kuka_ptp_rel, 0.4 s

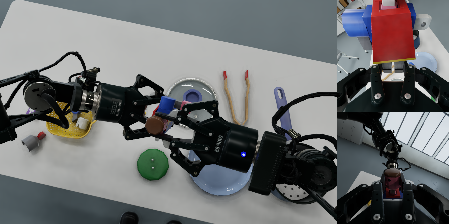R joints 90 -51 -3 104 -108 -24 24, 332 12 451, 11 99 -8, 90 -7 42, 32. L joints -88 38 9 -88 -60 -12 28, 391 3 325, 13 -89 -43, -89 9 -45, 43. Camera 205 -28 992, 27 5 -96, 19 -98 0

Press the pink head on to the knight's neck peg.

R: PTP_REL {A1 0.34, A2 -0.14, A3 0.26, A4 0.04, A5 0.59, A6 0.19, A7 0.60}
R: GRIP(0.0)
L: PTP_REL {A1 -0.09, A2 0.04, A3 0.02, A4 -0.07, A5 -0.06, A6 0.07, A7 0.01}
L: GRIP(0.4)
